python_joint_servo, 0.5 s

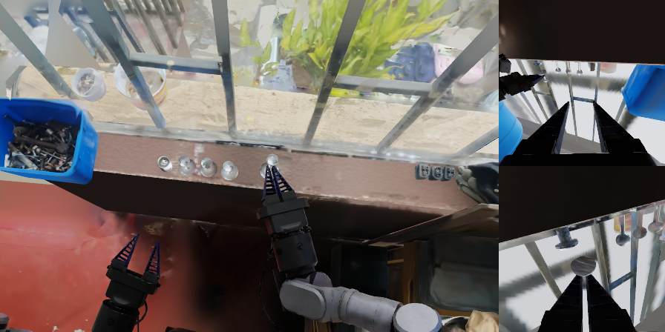R joints -63 -50 99 -104 61 65 -126, 494 -47 86, 88 47 -3, -46 86 21, 9. L joints -7 55 -86 -110 -101 89 145, 273 197 39, 99 -13 10, 13 99 0, 49. Camera 240 -55 1071, 25 6 -97, 22 -97 0
right.servo_j([-1.091, -0.874, 1.730, -1.812, 1.063, 1.133, -2.191])
right.gripper.move(0.009)
left.servo_j([-0.128, 0.954, -1.509, -1.912, -1.759, 1.549, 2.528])
left.gripper.move(0.049)

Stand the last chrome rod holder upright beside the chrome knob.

right.servo_j([-0.942, -0.448, 1.755, -1.247, 1.261, 1.361, -2.231])
right.gripper.move(0.000)
